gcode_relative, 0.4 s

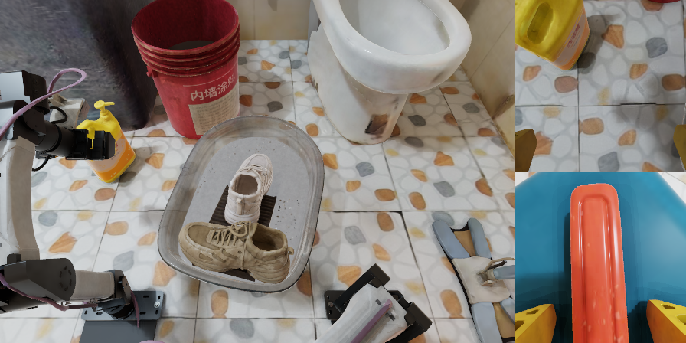R -281 57 304, -35 41 -84, 79 61 -3, 59. L 277 355 306, 48 1 -87, 1 -100 0, 94. Camera -159 -40 856, 56 1 -83, 0 -100 -1

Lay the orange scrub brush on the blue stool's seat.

T1 G91 G1 X0.4 Y0.8 Z0.3 A0.1 B-0.3 C0.0 S59.6
